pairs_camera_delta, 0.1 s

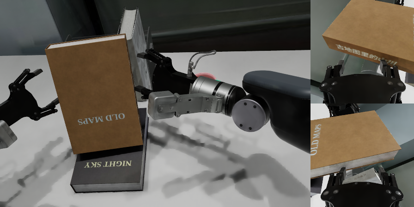R -28 -66 727, -81 -30 50, 10 -92 -38, 67. L -235 -34 730, 69 -57 44, 44 82 37, 67. Camera 675, -15 -68 -71

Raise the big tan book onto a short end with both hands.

R: position x=-17 y=+2 z=-15 rotation rx=+10.5 ry=-4.5 rz=-1.2 grip=-1 | L: position x=+8 y=+4 z=-14 rotation rx=+10.2 ry=-0.6 rz=-0.8
